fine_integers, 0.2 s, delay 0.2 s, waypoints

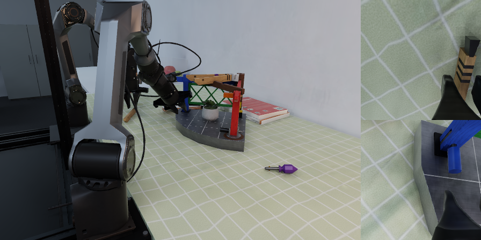R 343 92 67, 63 33 -71, 71 -62 34, 28. L 222 318 37, -2 -1 -100, 85 -53 -1, 22. Camera -46 -676 337, 42 84 -34, 89 -45 0
34316,9169,6730,25488,13732,11977,2820,22155,31785,3671,27485,15211,-344,2221

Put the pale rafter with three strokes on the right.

34333,9143,6712,25478,13716,11946,2900,22573,31602,2312,27464,15023,-39,2300
